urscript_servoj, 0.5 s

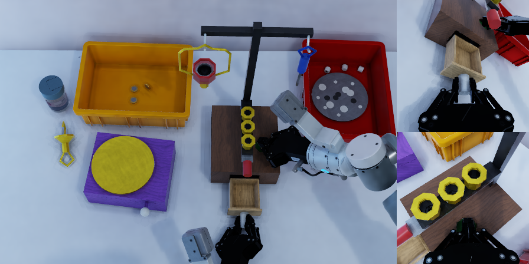R joints 47 30 -52 -80 33 40 26, 566 -22 67, 43 61 -66, 82 -57 1, 0. L joints 12 15 42 -108 -41 -6 32, 412 13 30, 92 -23 -33, 0 -82 58, 17. Camera 97 94 1056, 44 1 -90, 3 -100 0
servoj([0.8238, 0.5221, -0.9033, -1.3929, 0.5741, 0.6966, 0.4546]) # right
rq_move(255) # right
servoj([0.2122, 0.2548, 0.7246, -1.8933, -0.7233, -0.1043, 0.5582]) # left
rq_move(197) # left

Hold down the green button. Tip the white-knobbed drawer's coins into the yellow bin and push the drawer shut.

servoj([0.1871, 0.2428, 0.7194, -1.8775, -0.7333, -0.0935, 0.5549]) # left
rq_move(255) # left
